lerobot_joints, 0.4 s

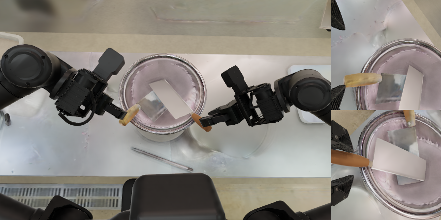R joints 58 -112 -71 -119 -144 62 -26, 348 -142 351, 12 45 -89, 58 -75 -31, 46. L joints 44 124 67 -114 173 67 69, 375 193 419, 29 -2 -96, -54 -83 -15, 95. Camera 130 21 1055, 33 -2 -94, 1 -100 3
{"right_j1.pos": 57.5, "right_j2.pos": -112.1, "right_j3.pos": -71.0, "right_j4.pos": -119.4, "right_j5.pos": -144.2, "right_j6.pos": 62.2, "right_j7.pos": -25.9, "right_grip.pos": 49, "left_j1.pos": 44.0, "left_j2.pos": 124.4, "left_j3.pos": 67.2, "left_j4.pos": -114.5, "left_j5.pos": 172.7, "left_j6.pos": 66.8, "left_j7.pos": 69.5, "left_grip.pos": 100}

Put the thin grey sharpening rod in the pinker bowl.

{"right_j1.pos": 56.8, "right_j2.pos": -111.8, "right_j3.pos": -71.1, "right_j4.pos": -119.0, "right_j5.pos": -145.3, "right_j6.pos": 63.3, "right_j7.pos": -26.6, "right_grip.pos": 49, "left_j1.pos": 44.0, "left_j2.pos": 124.4, "left_j3.pos": 67.2, "left_j4.pos": -114.5, "left_j5.pos": 172.7, "left_j6.pos": 66.8, "left_j7.pos": 69.5, "left_grip.pos": 100}
